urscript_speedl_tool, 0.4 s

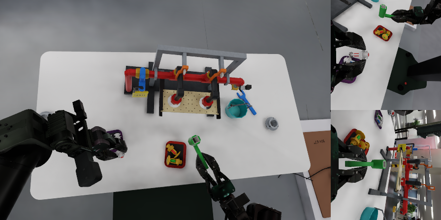R 266 774 27, -42 26 87, 90 -2 44, 14. L -40 722 35, 49 86 -16, -81 37 -46, 29. Camera 850, 16 95 25, 99 -16 0

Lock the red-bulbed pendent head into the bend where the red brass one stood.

speedl(in_tool([0.040, -0.082, 0.024, -0.33, 0.00, 0.11]), a=5) # right
rq_move(255) # right
speedl(in_tool([0.107, -0.144, -0.004, 0.77, 0.44, -0.53]), a=5) # left
rq_move(232) # left
